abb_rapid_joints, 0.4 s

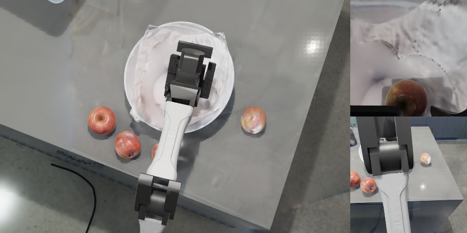R joints 7 134 124 -45 0 0, 555 68 90, 57 7 -82, 12 -99 0, 74. Camera 169 -31 1301, 23 8 -97, 35 -94 0
MoveAbsJ [6.9,134.3,123.8,-44.6,-0.2,-0.1], vmax, fine, tool0;
g_MoveTo 74.0;

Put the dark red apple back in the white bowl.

MoveAbsJ [8.0,127.5,125.4,-55.5,0.3,-1.4], vmax, fine, tool0;
g_MoveTo 73.5;
